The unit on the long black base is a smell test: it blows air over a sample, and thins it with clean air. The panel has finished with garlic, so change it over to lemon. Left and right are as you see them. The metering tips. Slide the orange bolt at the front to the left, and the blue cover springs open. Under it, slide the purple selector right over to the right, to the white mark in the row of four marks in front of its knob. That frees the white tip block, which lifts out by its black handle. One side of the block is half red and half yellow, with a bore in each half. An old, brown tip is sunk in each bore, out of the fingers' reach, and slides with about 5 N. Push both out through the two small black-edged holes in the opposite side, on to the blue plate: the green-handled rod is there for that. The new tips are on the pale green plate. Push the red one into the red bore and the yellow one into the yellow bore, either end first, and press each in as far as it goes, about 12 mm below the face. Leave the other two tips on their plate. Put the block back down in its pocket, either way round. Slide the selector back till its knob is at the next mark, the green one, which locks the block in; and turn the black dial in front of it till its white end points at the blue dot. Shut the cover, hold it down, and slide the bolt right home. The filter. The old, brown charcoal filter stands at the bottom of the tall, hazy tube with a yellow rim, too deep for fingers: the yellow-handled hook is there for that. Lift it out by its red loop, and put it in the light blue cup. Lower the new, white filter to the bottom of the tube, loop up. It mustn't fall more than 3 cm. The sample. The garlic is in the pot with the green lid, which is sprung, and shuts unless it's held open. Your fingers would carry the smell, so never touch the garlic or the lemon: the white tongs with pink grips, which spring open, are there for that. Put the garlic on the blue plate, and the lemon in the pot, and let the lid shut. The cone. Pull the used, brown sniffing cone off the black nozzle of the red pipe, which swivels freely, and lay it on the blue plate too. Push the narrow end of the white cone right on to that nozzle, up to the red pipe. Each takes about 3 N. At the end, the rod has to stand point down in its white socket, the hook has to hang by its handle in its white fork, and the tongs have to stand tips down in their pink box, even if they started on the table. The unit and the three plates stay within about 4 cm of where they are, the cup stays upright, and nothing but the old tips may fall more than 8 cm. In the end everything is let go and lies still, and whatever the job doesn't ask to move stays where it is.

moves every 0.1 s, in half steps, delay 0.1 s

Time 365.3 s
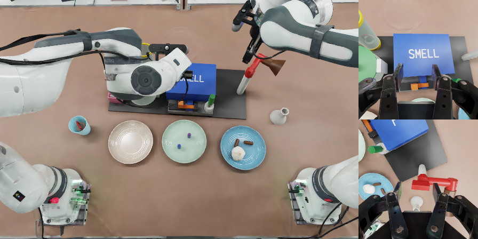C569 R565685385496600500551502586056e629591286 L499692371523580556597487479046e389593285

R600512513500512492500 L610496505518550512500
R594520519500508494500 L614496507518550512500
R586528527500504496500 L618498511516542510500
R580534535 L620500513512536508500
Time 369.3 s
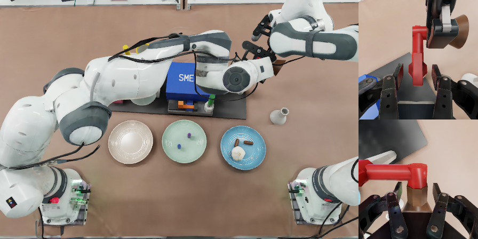C569 R589715398500600500555500583056e627594298 L569704383538574556583500444046e433633312

R500496496
hold
hold
hold
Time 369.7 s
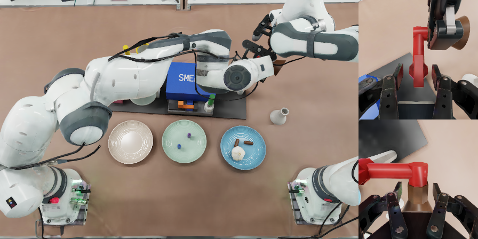C569 R589714397500600500555500583056e628594297 L569704383537574556583500444046e434634312

hold
hold
hold
R500500500500502500460 L500500498500500500460
R500500500500502500460 L500500500500500500460
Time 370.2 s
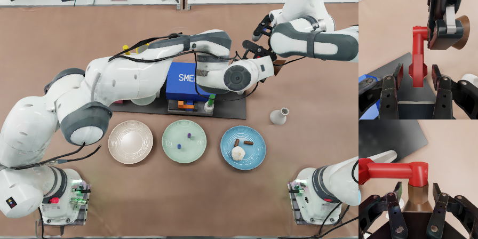C569 R589714397500600500555500583047e628594297 L569704383537574555583500444039e434634312

R500500500500502500460 L498500500500500500460
R500500500500502500461 L498500500500500500468
R500500500500502500466 L498500500500500500482
R500500500500502500466 L500500500500500500486
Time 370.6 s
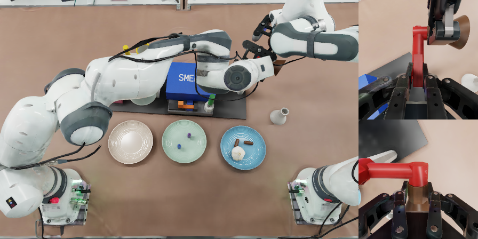C569 R589714397500600500555500583034e628594297 L569704383537574555583500445014e434634312

R500500500500502500466 L500500500500500500486
L500500500500500500486
hold
hold
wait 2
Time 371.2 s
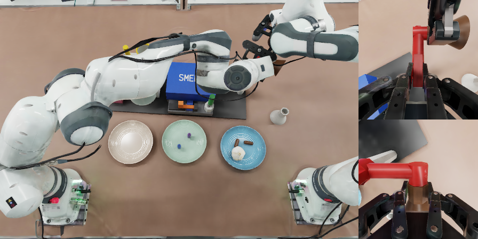C569 R589714397500600500556500583034e628594297 L569704383537574555583500445014e434634312

R512500492
R524500484
R536500476
R546500470
R552500466
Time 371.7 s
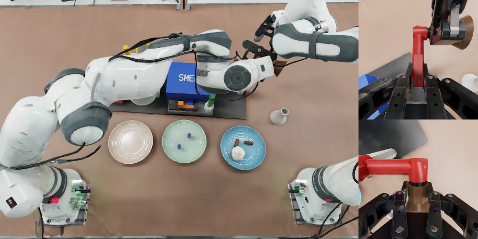C569 R592714395500600500557500582034e629593295 L569704383537574555583500444014e434634312

R554500464
R554500464
R554500466500494500490
R552500464500496500490
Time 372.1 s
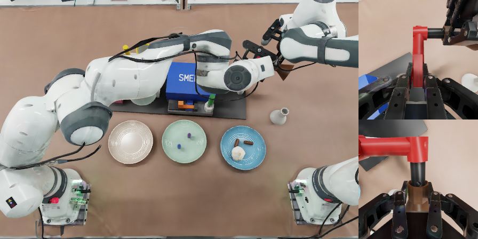C569 R599714390500600500558500581034e632592290 L569704383537574555583500444014e434634312

R550498464500502498490
R544500458500516498490
R538500452500530496490
R534500446500544494490
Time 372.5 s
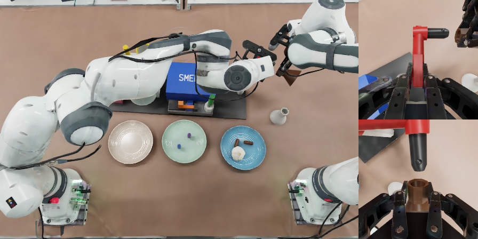C569 R606716383502600498566500575034e635591284 L569704383537574555583500444014e434634312

R530500444500548494490
R529500442500550492490
R527500440500552492490
R523502436500552492490
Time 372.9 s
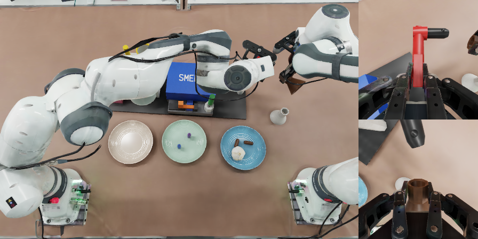C569 R609717375504600497584498555034e636590278 L569704383537574555583500444014e434634312

R517504434500552492490
R511506428500552492490
R505506424498552492490
R495508420498552492490
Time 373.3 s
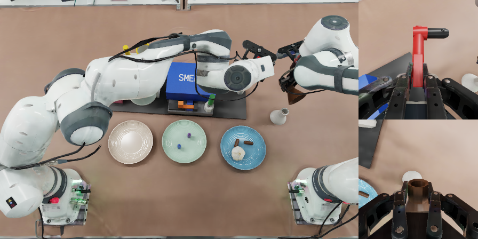C569 R609720366506600494594496533034e637590273 L569704383537574555583500444014e434634312

R487510416498552492490
R479510412498550494490
R473512410498550494490
R467512410498548496490
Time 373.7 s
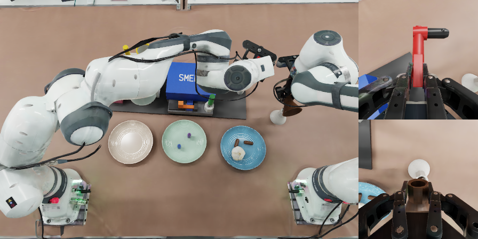C569 R607723354510599492599491508034e637591267 L569704383537574555583500444014e434634312

R463512412498548496490
R461512412496548498490
R459510412496548498490
R457510410496548498490
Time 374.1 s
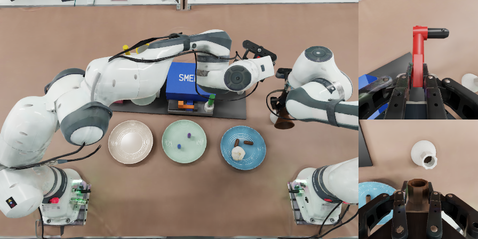C569 R602728341511599489598487483034e637592261 L569704383537574555583500444014e434634312

R455510410498548498490
R451514412498544498490
R449518416498542498490
R443528429498532500490
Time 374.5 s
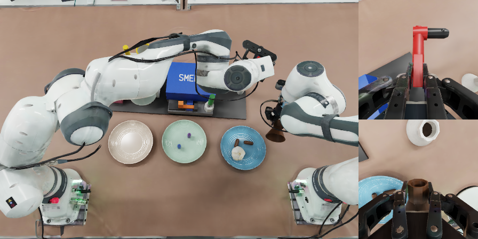C569 R597732328511598485591484461034e637592257 L569704383537574555583500444014e434634312

R437538441500526500490
R428550459500516502490
R426556469498510504490
R434552477494504504490
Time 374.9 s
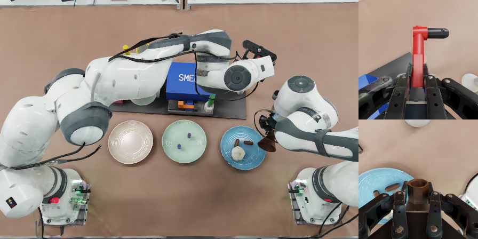C569 R590737322511599488586485451034e636592258 L569704383537575555583500444014e434634312

R440554479490504504490
R446550482490502504490
R446544484490502504490
R450540486490502504490
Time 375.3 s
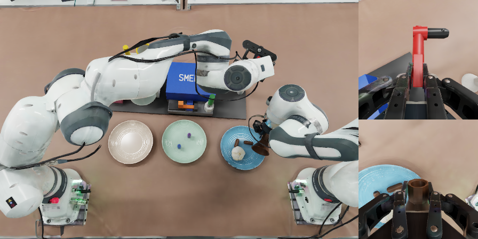C569 R587743319510599488586485451034e631591265 L569704383537575555583500444014e434634312

R454534488492502504490
R458530490492502504490
R462524494492502504490
R464522494492502502490
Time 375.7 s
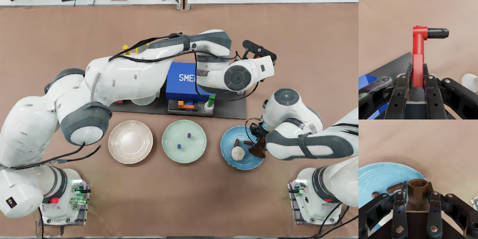C569 R585748318510599487586485451034e628591271 L569704383537575555583500444014e434634312

R464522494494502502490
R466524494494500502490
R468524496494500502490
R470520498494500502490
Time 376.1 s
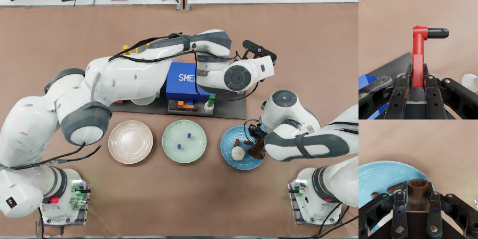C569 R584750317509599486585485450034e626591274 L569704383537575555583500444014e434634312

R472514500494500502490
R474510502494500502490
R474508502
R474508502
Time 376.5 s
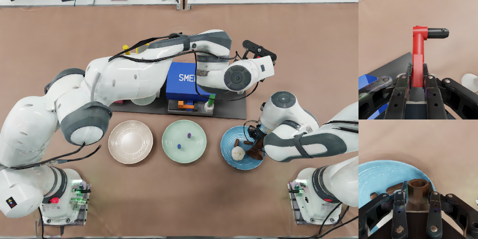C569 R584750317509599486585485450034e625591276 L569704383537575555583500444014e434634312

R474508502
R474508502
R474508502
R474508502
R476508502
R484508502
R492506500
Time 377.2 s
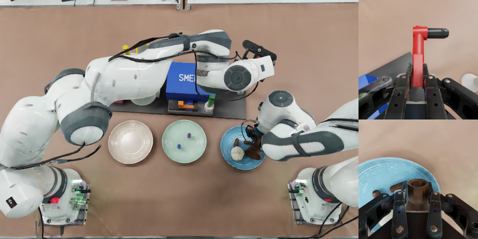C569 R581751317509598484586485451034e624591278 L569704383537575555583500445014e434634312

hold
hold
hold
hold
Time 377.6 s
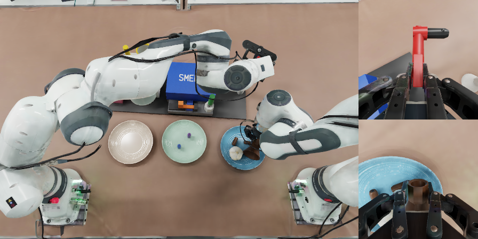C569 R581751317509598483586484451034e624592279 L569704383537575555583500445014e434634312

hold
hold
R502498502500500500517
R502498502500500500517
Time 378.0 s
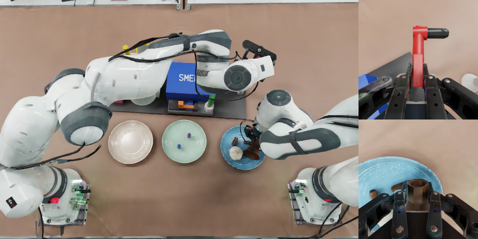C569 R581751317509598484585484451037e624592279 L569704383537575555583500445014e434634312

R500498502500500500517
R500498500500500500511
hold
hold
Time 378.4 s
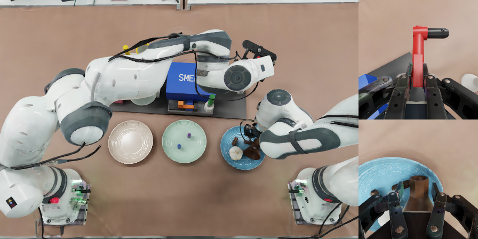C569 R581751317508598484585484450051e624592279 L569704383537575555583500445014e434634312

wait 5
R504464506
R504428514498502504500
R520402528492510514510
R536384544488514526510
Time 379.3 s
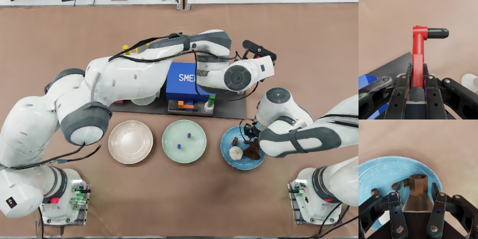C569 R581747318508598480584483449051e626591276 L569704383537575555583500445014e434634312

R554394548484518534510
R562412545482522540500
R564430537478524542500
R564446531476524542500
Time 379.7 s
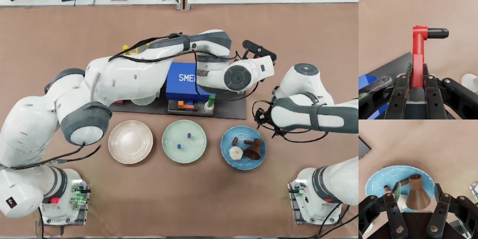C569 R589734327490595472579490440061e635591267 L569704383537575555583500445014e434634312

R562454531476524544500
R556456536476524544500
R552462542478524546500
R550468548476524544500
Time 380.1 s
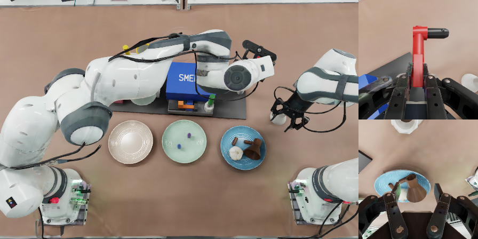C569 R602728332465586463570498429061e639591270 L569704383537575555583500445014e434634312

R550482552474524544500
R553494558472524544500
R555506562472524544500
R559514567472524544500
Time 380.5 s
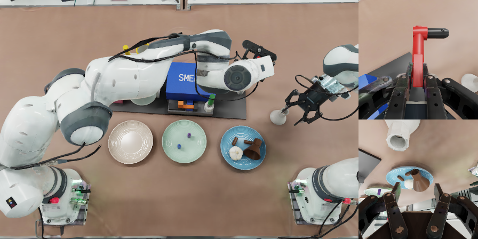C569 R611725339444573460559501420061e641592283 L569704383537575555583500445014e434634312

R561520569474524544500
R559522569476522542500
R544520554482516532500
R532522552486514528500
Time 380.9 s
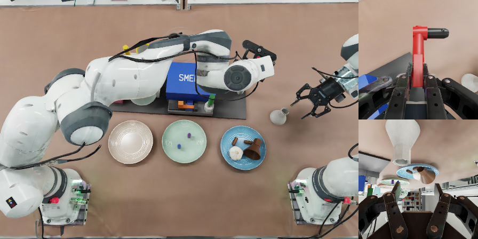C569 R620728346429557459549500413061e642596302 L569704383537575555583500445014e434634312

R520522548488512526500
R514518544490512526500
R514514538492510522500
R506516530496508518500
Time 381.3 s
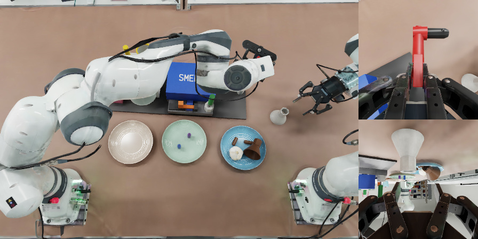C569 R622731351422548460545498411061e643601314 L569704383537575555583500445014e434634312

R496514524500506514500
R488512518502504512500
R484510516502502510500
R482508514504502508500
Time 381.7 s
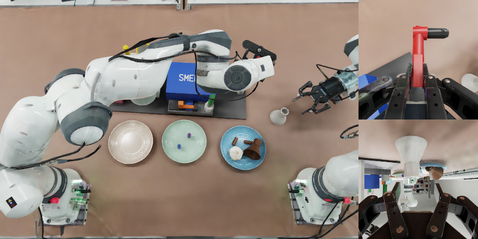C569 R622733352420545460543497410061e644604320 L569704383537575555583500445014e434634312

R482510516504502508500
R484510514504502508500
R488508512504502506500
R492506512504500506500
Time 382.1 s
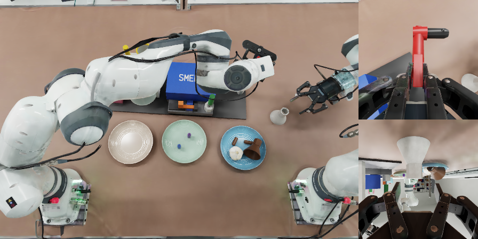C569 R620735353419543460543497410061e644605321 L569704383537575555583500445014e434634312

R492502512504500506500
R494502512506500506500
R494500510506500506500
R494500510506502506500
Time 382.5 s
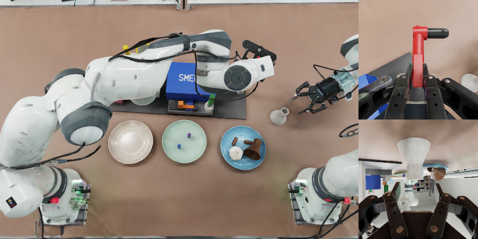C569 R620735353419543460543497410061e644606322 L569704383537575555583500445014e434634312

R494500510504502506500
R494500510504502506500
R494500508504502506500
R494500508504502506500
R494500508504502506500
R494500510504502506500
R494500510504502506500
R496500506504500504500
R496498506
R496498506
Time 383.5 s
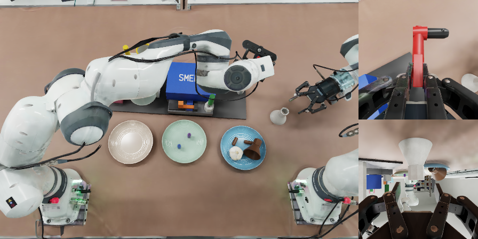C569 R620735354419543461542498409061e644606322 L569704383537575555583500445014e434634312

R496498506
R496498506
R496498506
R496498504
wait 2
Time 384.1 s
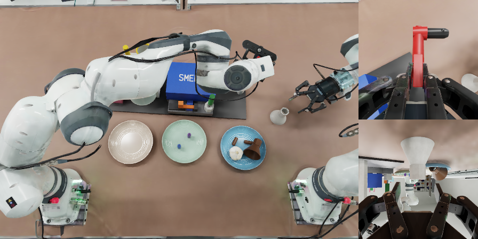C569 R619735354418543461542500409061e644606322 L569704383537575555583500445014e434634312

hold
hold
hold
hold
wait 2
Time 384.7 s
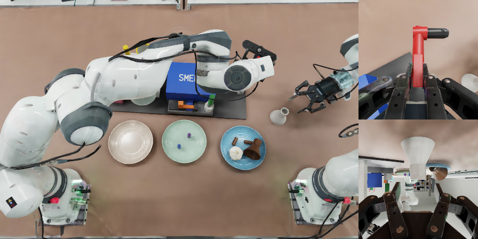C569 R619735354418543461543500410061e644606323 L569704383537575555583500445014e434634312

hold
R490512496
R482526492
R472536486
R470542482
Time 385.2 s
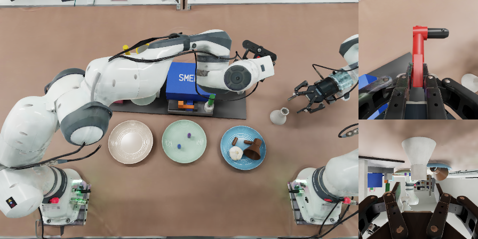C569 R617737354418541461542500409061e643607325 L569704383537575555583500445014e434634312

R474538482
R476532482
R478524484
R478518484
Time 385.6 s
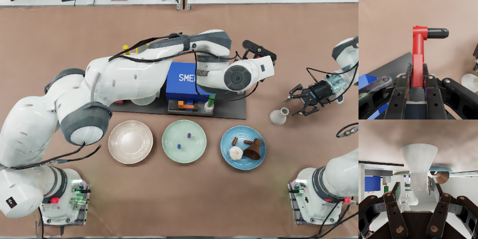C569 R614741353418541461543499410061e642609327 L569704383537575555583500445014e434634312

R482514486
R482514484
R482514484
R480514484
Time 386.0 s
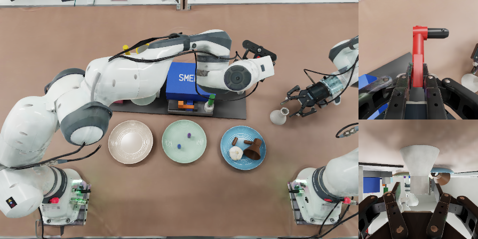C569 R612742352418541461543499410061e641610327 L569704383537575555583500445014e434634312

R482514484
R486512486
R490510488
R494508490
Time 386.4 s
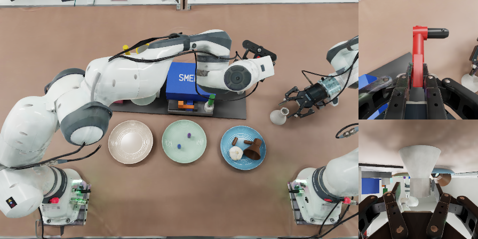C569 R611743351418541461543499410061e640610327 L569704383537575555583500445014e434634312

R494508490
R494504490
R496500492
R498496496
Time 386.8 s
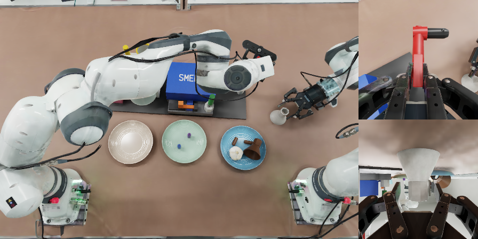C569 R610744350418542461543499410061e640610327 L569704383537575555583500445014e434634312

R500494498
R500494500
R500494500
R500494500
R500494500
R500494500
R500494498
R498492498
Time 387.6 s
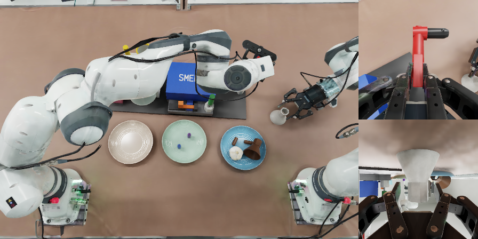C569 R610745350418542461543499410061e640609327 L569704383537575555583500445014e434634312

R498492498
R500492500
R500490500
R500490500
R500490500
R500490500
R500490500
R500490500
R500492500
R500494500
